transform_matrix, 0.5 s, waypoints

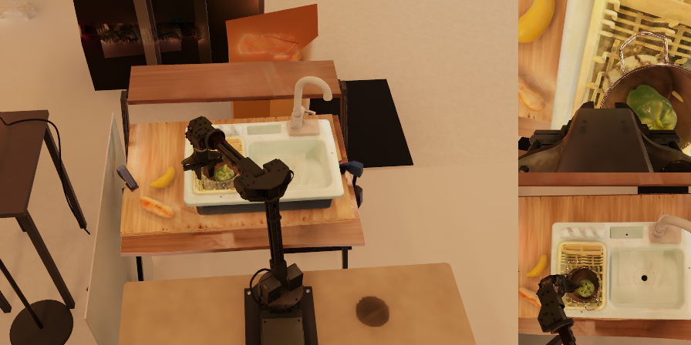R 301 165 77, 0 -1 -100, 25 -97 1, 20. Camera -623 79 1166, 64 -3 -76, -5 -100 0
matrix: 0.968 0.251 -0.004 0.301 0.251 -0.968 -0.007 0.165 -0.006 0.006 -1.000 0.077; gripper: 0.020

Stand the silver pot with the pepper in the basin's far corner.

matrix: 0.968 0.249 -0.004 0.301 0.249 -0.968 -0.007 0.165 -0.005 0.005 -1.000 0.077; gripper: 0.000
